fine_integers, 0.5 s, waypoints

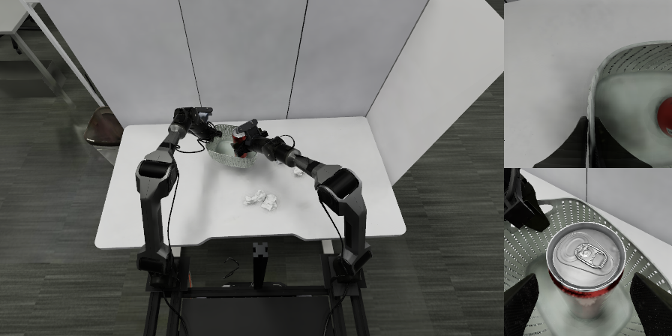R 449 41 177, 63 50 -60, 62 -78 0, 80. L 500 174 123, 26 -23 -94, -28 -95 15, 3. Camera -178 8 1007, 52 0 -86, -2 -100 -1
44919,4141,17701,-24275,-8422,-12153,7978,49974,17373,12329,28881,-3789,4347,321

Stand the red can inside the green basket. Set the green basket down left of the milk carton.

40953,1074,25157,-24269,-8528,-12147,8028,49974,17373,12329,28880,-3811,4349,0
